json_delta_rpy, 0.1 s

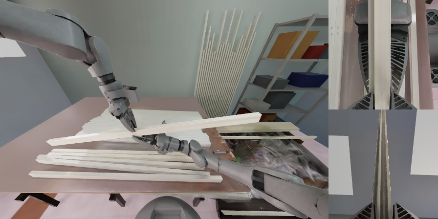R 394 180 269, 3 95 31, -100 4 -1, 21. L 394 183 320, 0 -20 -98, -100 4 -1, 18. Base. Camera 52 26 652, 84 0 -54, 0 -100 0

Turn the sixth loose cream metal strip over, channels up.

{"right": {"grip": 0.00}, "left": {"position": {"x": 0.5, "y": -0.1, "z": 0.2}, "grip": 0.35}}
